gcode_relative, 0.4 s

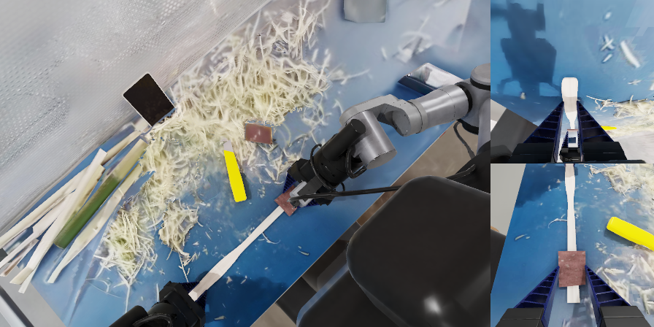R 213 -40 15, 1 63 -78, 100 0 1, 51. L 211 281 12, 0 -38 -93, 100 -1 0, 26. Camera 231 95 979, 13 -11 -98, -69 -72 -1

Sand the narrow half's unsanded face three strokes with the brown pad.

T1 G91 G1 X-0.4 Y-19.7 Z0.0 A0.0 B0.0 C0.0 S9.7
T2 G91 G1 X0.0 Y0.0 Z0.0 A0.0 B0.0 C0.0 S0.0
